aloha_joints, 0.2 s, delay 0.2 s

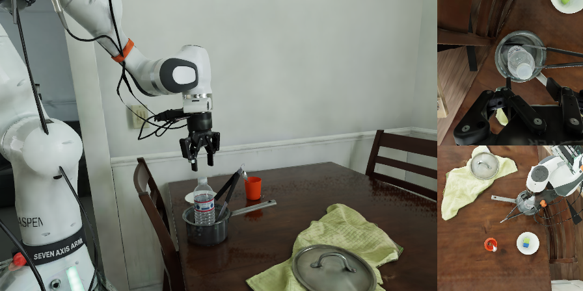R joints 3 -20 -7 -151 -2 132 88, 404 -33 244, 0 0 -100, 100 0 0, 62. Camera -107 -636 478, 68 70 -21, 71 -70 -5
[0.047, -0.354, -0.130, -2.641, -0.043, 2.312, 1.539, 0.70]

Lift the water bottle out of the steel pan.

[0.050, -0.318, -0.129, -2.653, -0.037, 2.354, 1.541, 0.69]
